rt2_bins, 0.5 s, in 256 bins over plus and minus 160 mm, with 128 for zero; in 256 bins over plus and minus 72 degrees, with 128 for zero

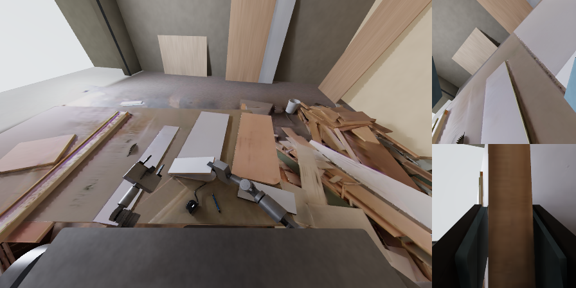R 526 30 108, 64 73 -25, -7 -27 -96, 22. L 495 347 179, 98 -19 -9, -19 -65 -73, 81. Base. Camera 74 0 754, 71 -1 -71, 0 -100 1

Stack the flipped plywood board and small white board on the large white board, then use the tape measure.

0 129 129 118 107 131 128 101 163 143 120 90 174 147 2 128 128 128
